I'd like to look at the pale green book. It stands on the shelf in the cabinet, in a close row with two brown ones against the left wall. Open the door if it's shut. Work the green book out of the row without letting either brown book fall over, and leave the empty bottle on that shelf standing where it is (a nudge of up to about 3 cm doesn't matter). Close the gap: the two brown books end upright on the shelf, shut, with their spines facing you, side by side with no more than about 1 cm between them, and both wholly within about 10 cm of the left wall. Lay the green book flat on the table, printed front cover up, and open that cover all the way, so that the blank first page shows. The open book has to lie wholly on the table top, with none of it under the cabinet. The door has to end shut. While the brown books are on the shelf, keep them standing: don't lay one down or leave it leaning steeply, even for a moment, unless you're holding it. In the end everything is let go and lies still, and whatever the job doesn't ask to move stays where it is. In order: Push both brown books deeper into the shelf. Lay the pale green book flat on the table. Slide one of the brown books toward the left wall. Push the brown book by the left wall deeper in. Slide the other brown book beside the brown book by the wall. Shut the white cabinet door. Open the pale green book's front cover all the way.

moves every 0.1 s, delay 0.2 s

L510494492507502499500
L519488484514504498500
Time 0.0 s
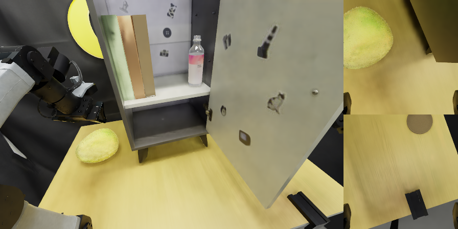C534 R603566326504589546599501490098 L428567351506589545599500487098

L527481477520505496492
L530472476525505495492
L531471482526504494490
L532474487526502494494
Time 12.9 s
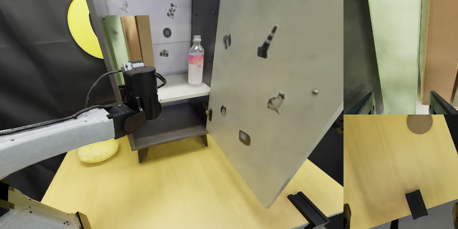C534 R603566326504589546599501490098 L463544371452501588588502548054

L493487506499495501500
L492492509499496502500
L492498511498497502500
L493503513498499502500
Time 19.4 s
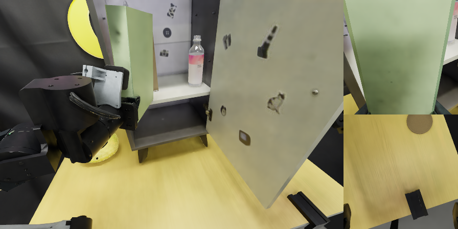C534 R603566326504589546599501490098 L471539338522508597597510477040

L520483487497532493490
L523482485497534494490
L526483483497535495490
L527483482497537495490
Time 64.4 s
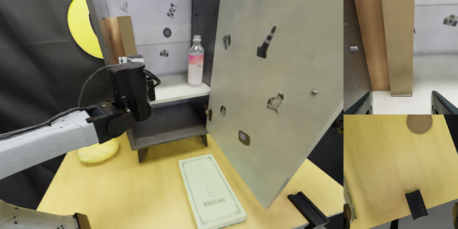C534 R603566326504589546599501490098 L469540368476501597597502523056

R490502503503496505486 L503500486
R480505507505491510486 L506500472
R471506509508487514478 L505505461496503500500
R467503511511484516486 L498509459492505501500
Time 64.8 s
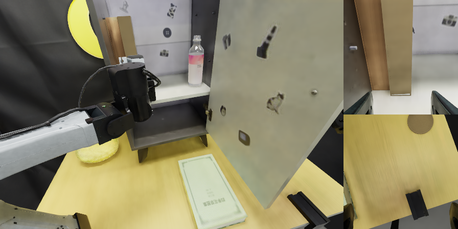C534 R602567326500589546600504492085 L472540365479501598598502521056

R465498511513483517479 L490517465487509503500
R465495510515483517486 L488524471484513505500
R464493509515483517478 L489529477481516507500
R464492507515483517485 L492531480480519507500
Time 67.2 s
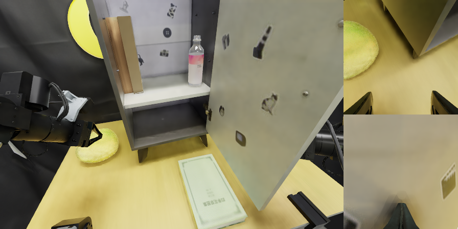C534 R553563320415520548551548571000 L436570336517574565597501474056

R465496504496511504500 L502497499
R466495509496513504500
R468496515497515504500
R470496518498516504500
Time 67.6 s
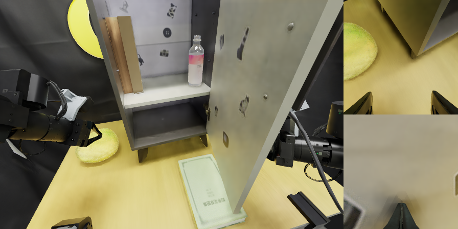C534 R539563317415521549552551569000 L436569335518574565596501472056

R471496521498517504500
R471495523499517505500
R470494525499517505500
R470490526500516506500
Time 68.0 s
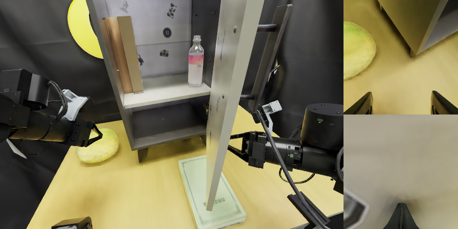C534 R527564318419523554556554562000 L436569335519574564596500472056

R471485527501516506500
R471477527503515508500
R471474528504515509500
R471475529504515509500
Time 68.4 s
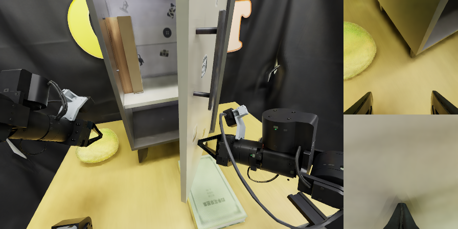C534 R515569324425528560563557553000 L436569335519574564596500472056

R472475531504515510500
R472476532503515510500
R473476533503515510500
R474476533503514510500
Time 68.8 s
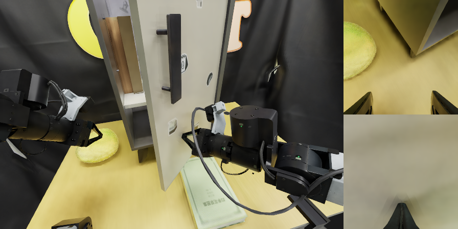C534 R505569331432527568568558545000 L436569335519574564596500472056

R475477534503514510500
R476478535503514510500
R478479536503514509500
R479480537503513509500
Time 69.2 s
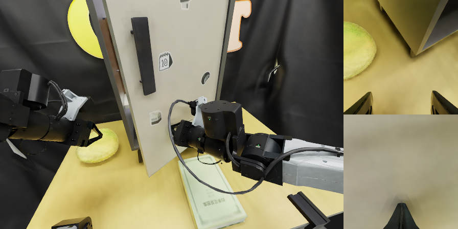C534 R496568341439526575570561536000 L436569335519574564596500472056

R482481537502513509500
R484482534502512509500
R490485527502510507500
R494487524502509506500
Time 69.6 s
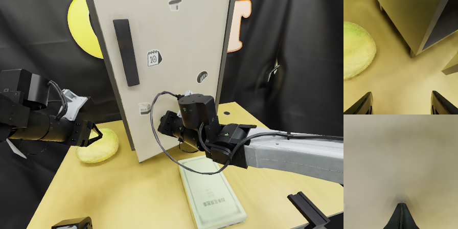C534 R489566352446524581571564529000 L436569335519574564596500472056

R496489522502508506500
R495490520502507505500
R497493519501506504500
R498493517501506504500
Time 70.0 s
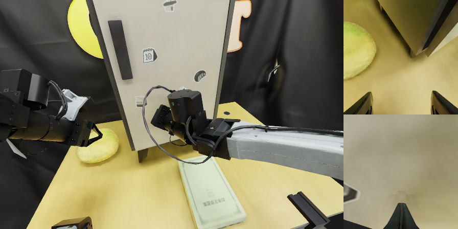C534 R486565357449522583571566525000 L436569335519574564596500472056

R499492515501506504500
R500494512501505503500
R500495512501504502500
R500497513501504501500
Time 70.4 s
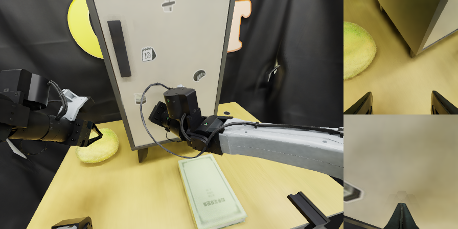C534 R485564360451521585570568523000 L436569335519574564596500472056

R500497512501503501500
R500498511501503501500
R501498509
R500497508
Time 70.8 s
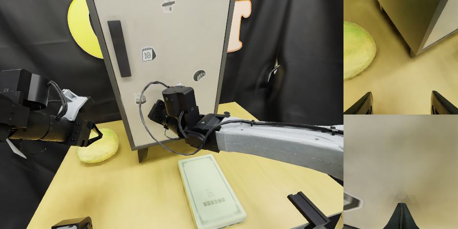C534 R485564362452521585570568522000 L436569335519574564596500472056

R500496506
R500496506
R500497505
R500497505
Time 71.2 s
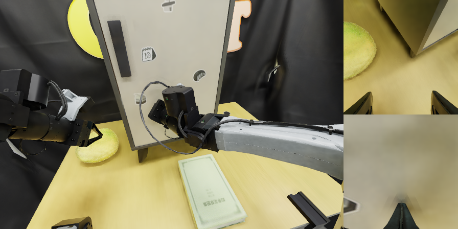C534 R485564363453521586570568522000 L436569335519574564596500472056

R501498505
R501498504
R501498504
R501498504
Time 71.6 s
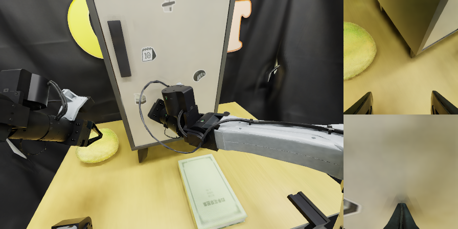C534 R485564363453521586570568522000 L436569335519574564596500472056

R501498504
R501498504
R501498504
R501498504
R501498504
R501498504
R507496492501501501514
R514493480501501501508
R523495470500500501511
R530494463499499502500
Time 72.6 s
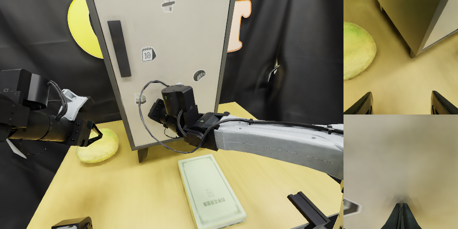C534 R485564363454521586570568521010 L436569335519574564596501472056

R533492463499495504508
R532497466497492505505
R531509472495489504506
R530516476493487504500
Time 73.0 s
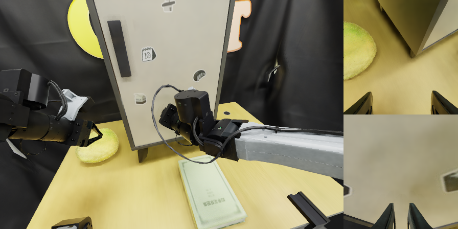C534 R496565354454523586570568519017 L436569335519574564596501472056

R530520480492485504505
R528520478492484505500
R526519477493482505500
R524520475493482505500
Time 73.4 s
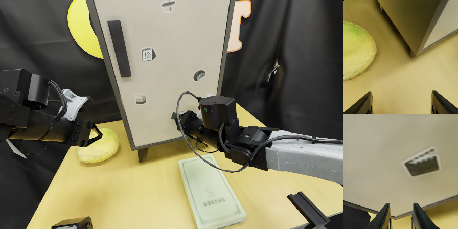C534 R508572351448529580568571518024 L436569335518574564596501472056

R523519475493481505506
R522518474493481505506
R522519474493480505506
R522520472494480505500
